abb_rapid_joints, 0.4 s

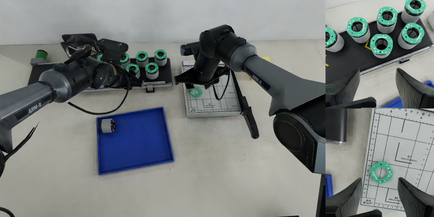R joints 22 129 -107 1 65 11, 447 -117 44, 9 3 -100, 19 -98 -1, 53. L joints -24 115 -78 9 25 -10, 467 121 75, 52 -15 -84, -32 -95 -3, 54. Camera 89 9 589, 46 -2 -89, -4 -100 0
T_ROB_R: MoveAbsJ [22.4,129.5,-106.9,1.1,65.0,11.0], vmax, fine, tool0;
T_ROB_R: g_MoveTo 52.9;
T_ROB_L: MoveAbsJ [-23.7,114.6,-77.8,8.9,25.0,-10.1], vmax, fine, tool0;
T_ROB_L: g_MoveTo 54.4;

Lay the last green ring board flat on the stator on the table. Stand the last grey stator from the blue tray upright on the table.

T_ROB_R: g_MoveTo 53.1;
T_ROB_L: MoveAbsJ [-24.5,113.0,-77.6,9.0,35.2,5.6], vmax, fine, tool0;
T_ROB_L: g_MoveTo 55.4;
